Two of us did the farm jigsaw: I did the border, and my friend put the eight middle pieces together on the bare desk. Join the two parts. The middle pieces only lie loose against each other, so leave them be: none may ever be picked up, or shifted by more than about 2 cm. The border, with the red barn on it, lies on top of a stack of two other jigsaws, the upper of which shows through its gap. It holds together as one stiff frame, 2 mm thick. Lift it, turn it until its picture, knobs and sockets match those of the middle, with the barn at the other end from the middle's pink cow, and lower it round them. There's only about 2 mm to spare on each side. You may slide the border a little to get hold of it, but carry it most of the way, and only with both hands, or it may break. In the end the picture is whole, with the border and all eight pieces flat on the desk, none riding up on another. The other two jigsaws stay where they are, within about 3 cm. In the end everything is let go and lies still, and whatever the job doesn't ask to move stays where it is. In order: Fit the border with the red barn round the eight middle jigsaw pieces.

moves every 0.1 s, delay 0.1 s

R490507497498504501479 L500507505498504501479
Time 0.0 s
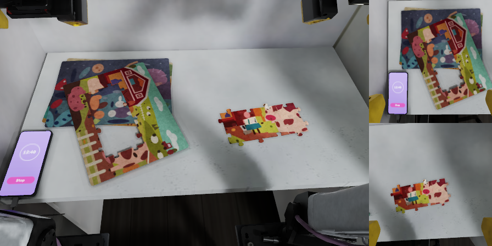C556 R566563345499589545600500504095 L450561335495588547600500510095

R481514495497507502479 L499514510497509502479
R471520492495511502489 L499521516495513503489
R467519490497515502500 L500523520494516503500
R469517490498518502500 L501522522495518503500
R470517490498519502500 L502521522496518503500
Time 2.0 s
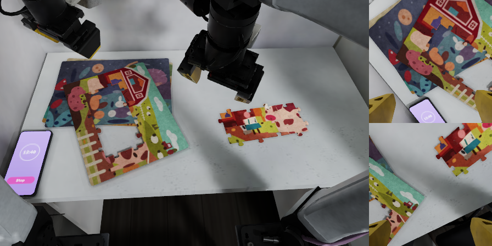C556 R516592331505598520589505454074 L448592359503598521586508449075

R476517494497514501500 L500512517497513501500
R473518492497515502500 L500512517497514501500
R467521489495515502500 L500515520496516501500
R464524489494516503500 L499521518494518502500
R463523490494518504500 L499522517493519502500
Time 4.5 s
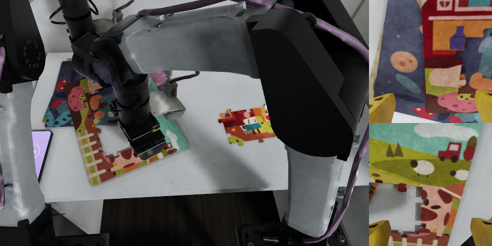C556 R481623323497600501554503416074 L446620378499600502545502411075

R506506494498500495500 L500507494496501500500
R506506493498499495500 L500507494496501500500
R506506493498499495500 L500507494496501500500
R507506494498499495500 L500507494496501500500
R507506494498500495500 L500507494496501500500
R507506494498500495500 L501505494497501500500
R507506495498500495500 L501503495
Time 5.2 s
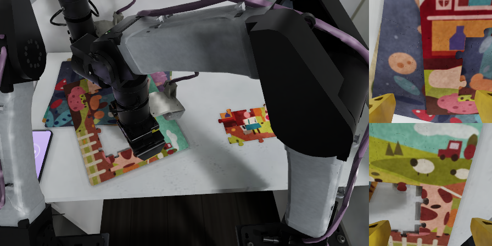C556 R480623323497600501554503416074 L446622378499600500544500410075

R507506495498499495500 L500500496
R507506494498499495500 L500499498
R507506494498499495500 L500498499
R507506494498499495500 L500498499
R507505495498499495500 L500498499
R507505495498499495500 L500498499
R507505495498499496500 L501498499
R507503495498499496500 L501498499
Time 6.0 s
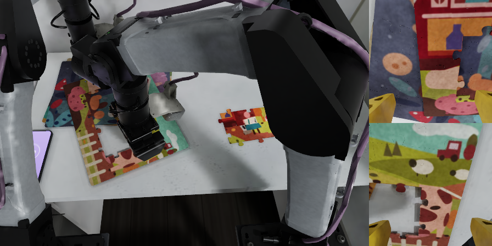C556 R480624323497600501554502416074 L446622377499600499544499410075

R507503495498500496500 L500498499
R507503495498500496500 L500498499
R507503495498500496500 L500498499
R506503495498499496500 L501498499
R506503495498499496500 L500498499
R506503495498499496500 L500498499
R505502496499500497500 L500498499
R505502496499500497500 L501498499
R505502496 L501498499
R505502497499500497500 L500498499
R505502497 L500498499
R505502497 L500498499
R505502497 L500498499
R505502497 L500498499
R505502497 L500498499
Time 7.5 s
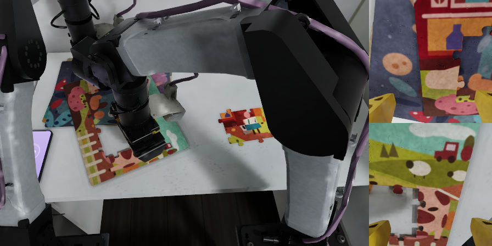C556 R481624322499600500554500416074 L446622377499600499544499410075

R504501497 L500498499
R503501499 L500498499
R502501499 L500498499
R502501500 L501498499
R502501500 L501498499
R502501500 L500498499
L501500497
L503502495502500499500
R502501500 L503510495
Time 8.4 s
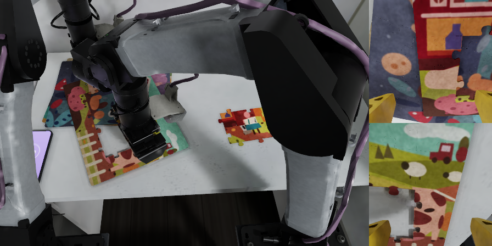C556 R482624322500600499554499416074 L446624376499600497544498410075

L502511499504499499500
L502502507507499499500
L503499510509499499500
L503498510508499499500
L502498509507500499500
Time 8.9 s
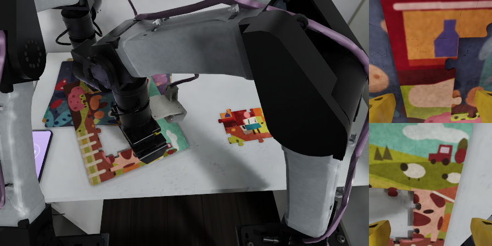C556 R482624322501600499554499416074 L446633373499600495544496410075

L502496510507499499500
L502497509506499499500
L502495507505499499500
L502498506505500499500
L502501505504500499500
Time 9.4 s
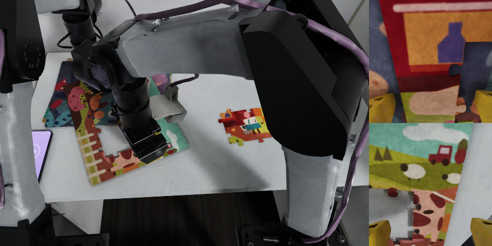C556 R482624322501600499554499416074 L446634373499600497544498410075

L502502505504499499500
L502502506503499499500
L502502505503499499500
L502502505503499499500
L502502505503500499500
L502502505503500499500
L502502505503499499500
L502502505503499499500
L502502505503499499500
L502502505503500499500
L502502505
L502502505
L502502505
L502502505
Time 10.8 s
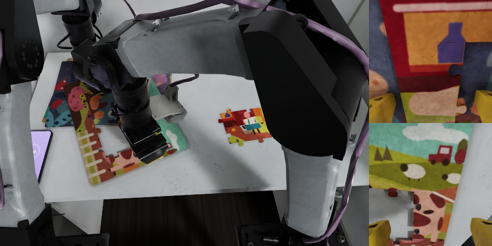C556 R482624322501600499554499416074 L446634373499600498544499410075

L502502505
L502501505
L502501505
L501501503502499499492
L500500502502499499492
L500500501501499499484
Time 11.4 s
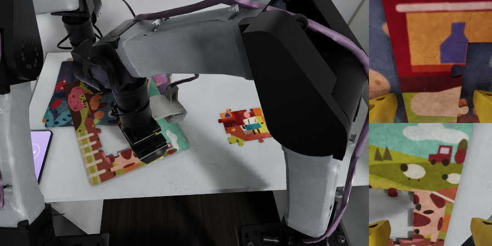C556 R482624322501600499554499416074 L446634374499600500544501410067

L501500500500500499484
L501500500500500499484
L501500500500500499484
L500500500500499499484
L500500500500500499492
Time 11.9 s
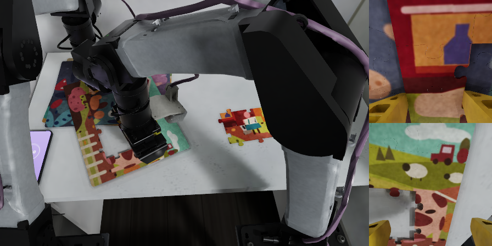C556 R482624322501600499554499416074 L446634374499600500544500410050

L500500500500497499492
L500500500500495499492
L501500500500492499490
L501500500500489499490
L501500500500487499490
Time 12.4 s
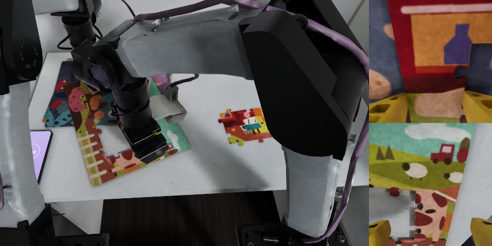C556 R482624322501600499554499416074 L446634374499600500546500411050

L501500500500487499490
L501500500500490499490
L501500500500492499490
L501500501500494500490
L501500501500495500490
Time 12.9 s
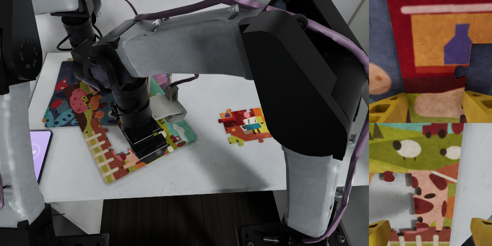C556 R482624322501600499554499416074 L446634374499600500553500416050

L500500501500496500490
L499500501500497500490
L499500501500497500490
R500503498 L500500501500497500490
R500506495501501501500 L500500501500497500490
R499513495 L500500501500497500490
R497515498502501502500 L499500501500497500490
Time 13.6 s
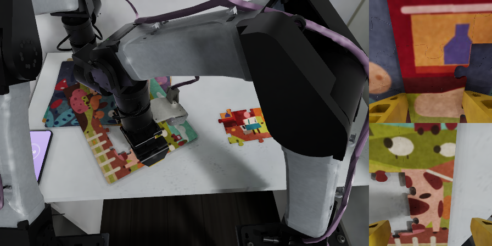C556 R484627319503600498554496416074 L446634374499600500554500416050

R494512503503501503500 L499500501500497500490
R493511505503501504500
R493510505503501503500
R494508505502501503500
R494508505502500503500
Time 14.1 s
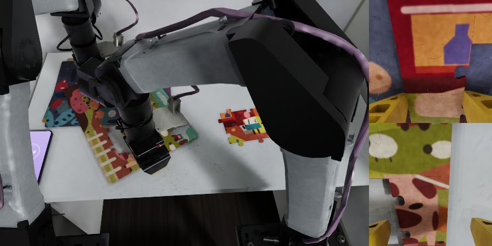C556 R484632319502600498554497416074 L446634374499600500555500417050

R494508504502500502500
R495509504
R495507504
R496504503
R496501504502500502500
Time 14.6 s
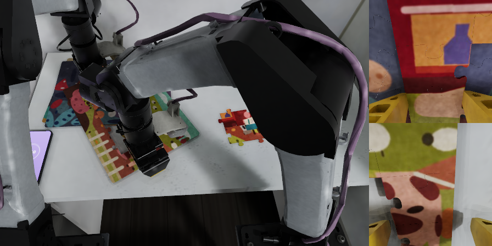C556 R483635319502600498554497416074 L446634374499600500557500418050

R496501503502500502500
R496500503
R497500503
R497500503
R497500503
R497499503
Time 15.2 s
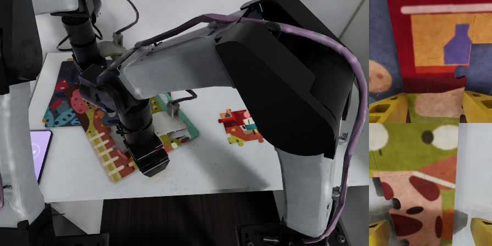C556 R483635319502600499554498416074 L446634374499600500557500418050

R496499504
R496499504
R496499504
R496499504
R496499504
R497499503
R497499503
R498499502
R499499501
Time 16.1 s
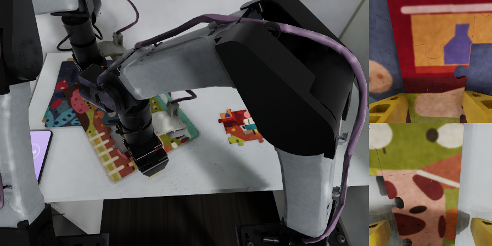C556 R483635320501600500554499416074 L446634374499600500557500418050

hold
R500499502500499500492
R500498502500497500492
R500498502500497500484
R500499502500498500484
R500498502500498500484
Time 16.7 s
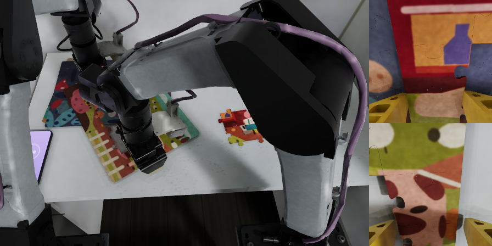C556 R482635320501600500555500416054 L446634374499600500557500418050

R500498502500498500484
R501498500499498499484
R502498500499498499484
R502498500499499499492
R501498500499499499492
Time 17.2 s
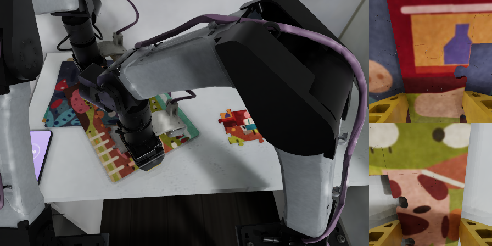C556 R482635320500600501555500416050 L446634374499600500557500418050

R501498500499498499492
R501498500
R501498500
R501498500
R501498500
R503489501500499500490 L501490500
R504481501 L502481499500499500490
R517473502500495500490 L508472496500495500490
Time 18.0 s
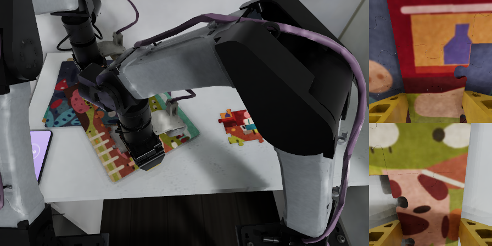C556 R482634321501600501555500416050 L446633374499600500556500417050

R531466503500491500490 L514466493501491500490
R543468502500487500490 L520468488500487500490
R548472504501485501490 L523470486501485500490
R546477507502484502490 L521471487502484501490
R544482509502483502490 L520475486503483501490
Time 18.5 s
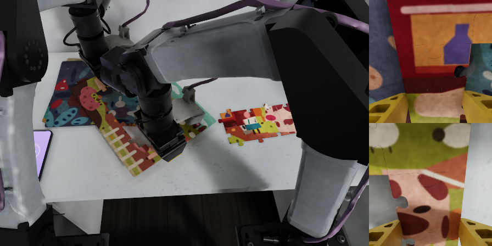C556 R496627322503600499564497423050 L454628372501600498565497424050

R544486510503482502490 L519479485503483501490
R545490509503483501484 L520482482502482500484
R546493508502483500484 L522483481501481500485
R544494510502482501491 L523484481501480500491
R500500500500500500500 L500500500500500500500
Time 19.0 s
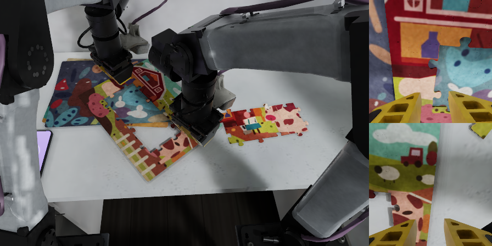C556 R514623327502600499576498436024 L464626368500600500576500435025

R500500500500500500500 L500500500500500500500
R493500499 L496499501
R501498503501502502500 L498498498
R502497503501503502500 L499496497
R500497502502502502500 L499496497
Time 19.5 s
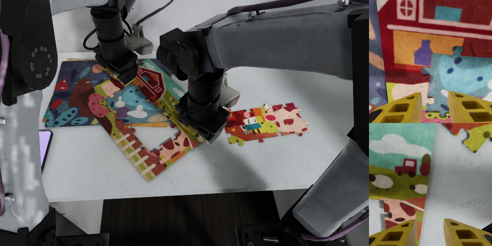C556 R514624326504600498577496437024 L464626369500600500576500435025

R500497502502502502500 L499496496
R500497502502502502500 L499496496
R491498500502505503540 L495495498499501500540
R483498499503508504540 L490495501499503501540
R476498498503510505532 L487494502499505501532
R472499499503511505511 L484494502499505501511
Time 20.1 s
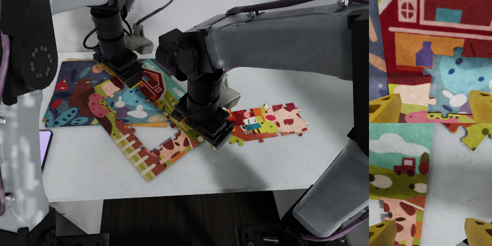C556 R513624325504600499575496434068 L464626370500600501574501432068

R472499501503511505505 L484494500498505501506
R475500501503510505500 L487495498498504501500
R478499501502509505500 L489495498498504501500
R482499501502508505500 L491496496498503501500
R483499502502507505500 L492495496498502501500
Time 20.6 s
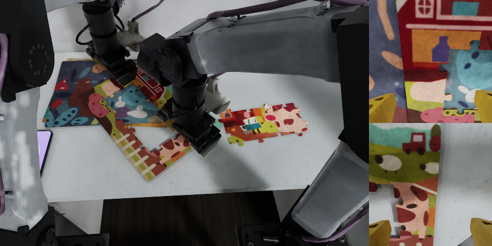C556 R506624324503600500569498428074 L460626372500600502570501428074

R483501501502507505500 L492495496498502501500
R482501501502507505500 L491495497498502501500
R482501501502507505500 L491495497498502501500
R484500502502506505500 L492496496
R487499503501504505500 L494496495
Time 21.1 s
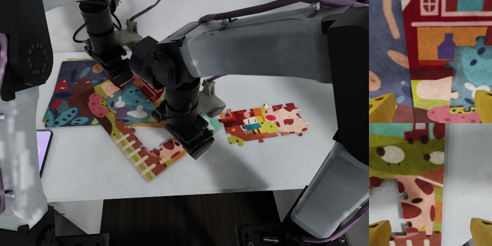C556 R503625324502600501565500424074 L458625373500600502567501426074

R490499503501503504500 L495496494
R490499503501503504500 L495496494
R491499502501503504500 L495496494
R491499502501502504500 L495496494
R491499502501502504500 L495496494
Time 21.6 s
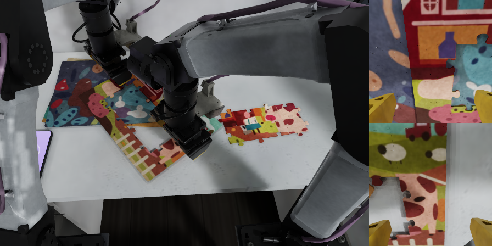C556 R503625324501600502564500424074 L458625373500600502566501425074

R492499502501502504500 L495496494
R492499502501502504500 L496496495
R492499502501502504500 L498496497
R492499501501502503500 L499496498
R492499501501502503500 L500496499
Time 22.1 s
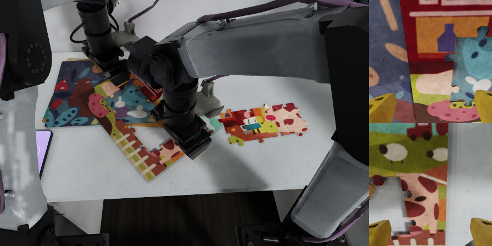C556 R502625324501600502564501423074 L457625372499600500567500426074

R493499501500501503500 L500496500
R494499501500501503500 L501496500
R494499501 L500496500
R494499501 L500496500
R494499502 L500496500
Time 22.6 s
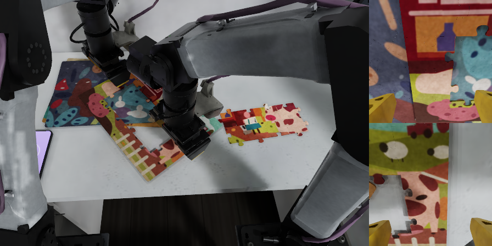C556 R502625324500600502564501423074 L457625371499600499567500426074

R494499502 L500496500
R494499502 L500496500
R494499502 L500496500
R494499502 L500496500
R495499501 L500496500
R497500501 L500496500
L500496501
L501496501
L501496501
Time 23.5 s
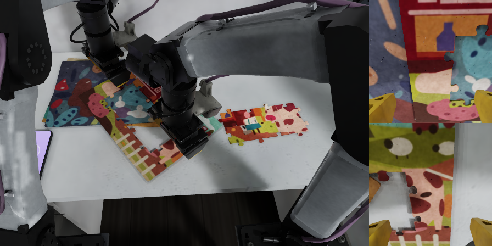C556 R500625325498600502563503423074 L457625371499600499567500426074

L501497501
R498502498499499499500 L501499503502500500500
R497504497499497498500 L501500505503501500500
R497510496499497498500 L501507505503501500500
R498514496499497499500 L501512505
R500516498 L501516503
R502516497 L501517501
R503516496 L501517501
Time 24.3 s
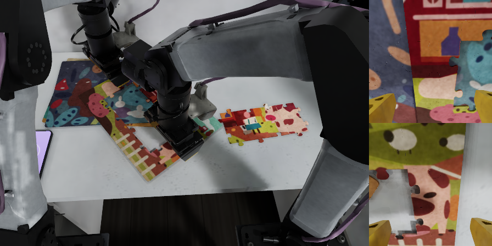C556 R499629324498600502564502423074 L457627373499600502567502426074

R503513496 L501515500
R503512496 L501517499
R504513495 L500518498
R504514495 L500520498
R504512495 L500519497
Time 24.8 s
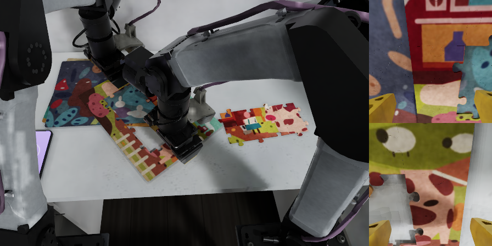C556 R498632325498600502564503423074 L457629373499600504567503426074

R504509495 L500517497
R504506495 L500516497
R505505495 L500514497
R505505494498499498500 L500514496
R505505494498499498500 L500514496
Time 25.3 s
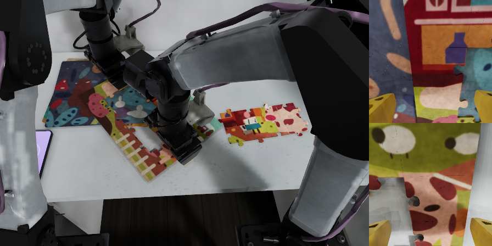C556 R498633325498600502564503424074 L457630373500600504567503426074

R505505494498499498500 L500514496
R505505494498499498500 L500514496
R505505494499499498500 L500514496
R505504495499499498500 L500514496
R504503496 L500514496
R503501498 L500514496
R503501498 L500513496
R503501498 L500509497
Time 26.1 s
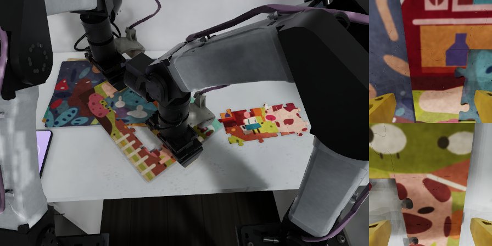C556 R499634324499600501565502424074 L457632373499600502567502426074

R502501499 L501503499
R502501499
R502501499
R502501499
R502501499
R502501499
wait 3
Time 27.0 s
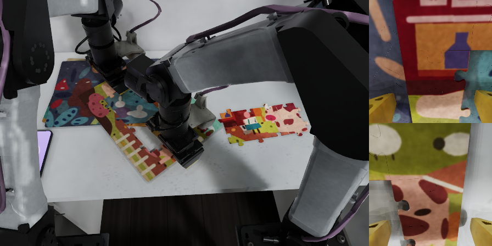C556 R499635323499600500565501424074 L457634373499600502567502426074

hold
L500500500
L500501500
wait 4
L500501500
L500503500
L500503500
L500502500
hold
hold
R500499500500500500492 L500500500500500500492
R500499499500500500492 L500498501500500500492
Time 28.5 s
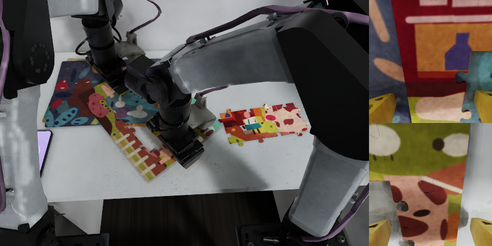C556 R500635323500600501565501424070 L457634373499600502567502426071

R500499499500500500484 L500498501500500500484
R500499499500500500484 L500498501500500500484
R500499500500500500484 L500498501500500500484
R500499500500500500484 L501498501500500500484
R501499499499500499484 L501498502500500500484
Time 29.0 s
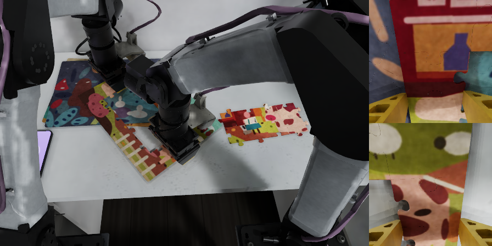C556 R499635323499600501565501424050 L457634372499600502567502426050

R501499499499500499484 L500498502500500500492
R501499499499500500492 L500498502500500500492
R501499499500500500492 L500498502500500500492
R501499499499500499492 L500498502
L500498502
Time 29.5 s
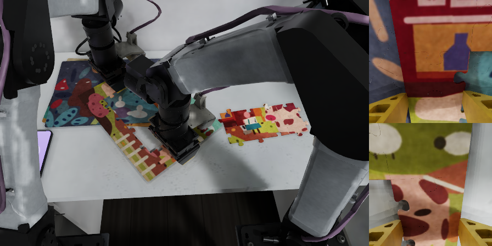C556 R499635323499600501565501424050 L457634372499600502567502425050

L501498502
L501498501
L500498501
L500498501
L500498501
R502490500500499500490 L501488500
R503481500 L502477500501499500490
R516473503501495500490 L508469497501495500490
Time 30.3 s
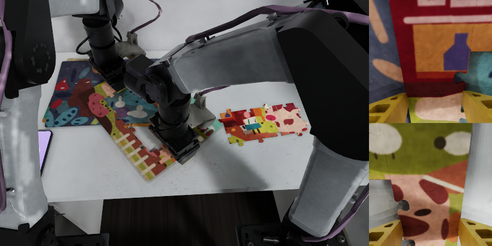C556 R499633323500600501565501424050 L457633373499600501566501425050

R529467505501491500490 L514463493502491500490
R540471507501487500490 L519466489502487499490
R544477509502484501490 L521470488503485499490
R542484511502484501490 L520476490504485500490
R542490513503484501490 L521481489504484500490
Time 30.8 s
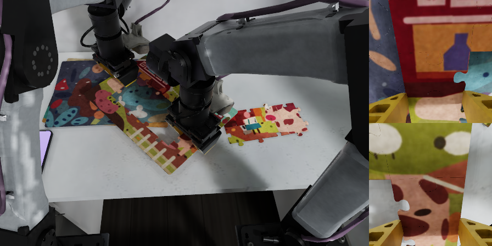C556 R513624325501600499574499433050 L465625369500600499575499434050

R542492514503483501490 L521484488504483500490
R539494513503484501490 L520485488504484500490
R539495514503483501490 L522486487504484500490
R540496515503483501490 L523487486504483500490
R537497514503483501490 L522488486504484501490
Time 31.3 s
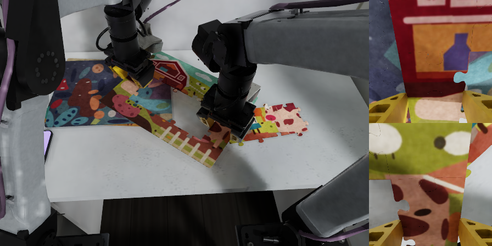C556 R529623330501600499585499447050 L474623364500600499586499449050

R538497515503483501490 L524489484504483501490
R539498516503482501490 L525489483504483501490
R535498515504483501490 L523489484504484501490
R536498516504483501490 L526490484504484501490
R537499518504482501490 L527490483505483501490
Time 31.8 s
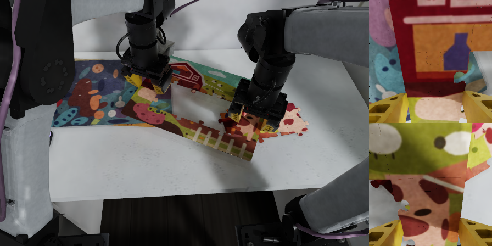C556 R545622334501600499593499463050 L485623359500600499593499464050

R533499518504483501490 L524490484505484501490
R533499520504482501490 L526490483505482501490
R534499524505481501490 L527491484505481501490
R530499524505483501490 L524491486505483501490
R531499524505481501490 L528491485505482501490
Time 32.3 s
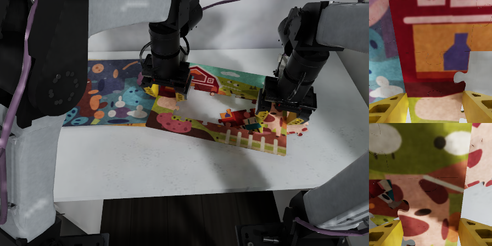C556 R561622338500600498598499480050 L497623351500600499598500481050

R534500526505481501490 L531492484505481501490
R529500525505483501490 L527492487505483501490
R530501525505483501490 L531493487505483501490
R531503524505483501490 L533495487504483501490
R529504523505485500490 L531497489504484501490
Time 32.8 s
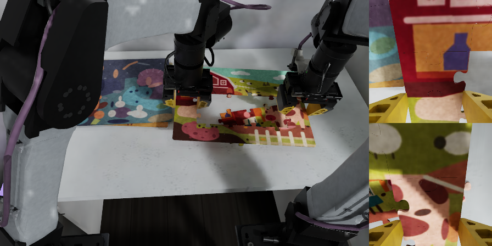C556 R573622344499600499600501499050 L508622345499600500600501500050

R525506521504485500490 L530500489504485500490
R520506519504487500490 L524500491503487500490
R517505519504489500490 L522500493504488500490
R515505517505491500490 L520500496504490500490
R510503515505493500490 L515499498504492500490
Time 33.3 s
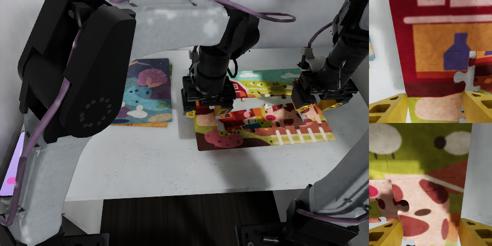C556 R582624347499600499599501512050 L517624340498600500599502513050

R507505514505494500490 L511501500504494500490
R505507513504495500490 L509503501504494500490
R505508513504495500490 L509504502504495500490
R506509512504496500490 L510506502504495500490
R507508512505496499490 L510506502504495500490
